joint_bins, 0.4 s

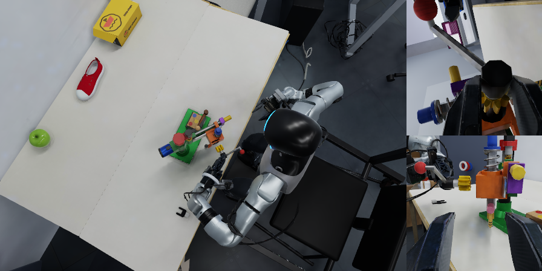R joints 26 -61 25 -12 56 -58 54, 125 -123 134, 42 88 21, 90 -43 -2, 35. L joints -25 81 -29 -9 71 -58 48, 169 92 125, -5 -97 -24, 17 22 -96, 20. Camera 156 274 1159, 11 -21 -97, -88 -47 0

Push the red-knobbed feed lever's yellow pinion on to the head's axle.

128 128 128 128 128 128 128 117 128 127 128 129 128 128 128 0
